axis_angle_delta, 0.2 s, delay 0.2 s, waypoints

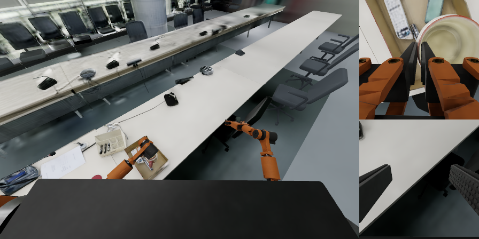R 625 -395 297, 76 1 -65, -2 -100 -3, 73. L 388 251 182, 15 20 -97, 35 -93 -14, 5. Base. Camera 58 0 1043, 61 0 -79, 1 -100 0

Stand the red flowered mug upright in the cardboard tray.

right position: 0.0 0.0 0.0
left position: 0.3 -1.0 0.0; rotation: -0.81 -0.39 0.43 0.5; gripper: 0.0
base: 0.0 0.0 0.0
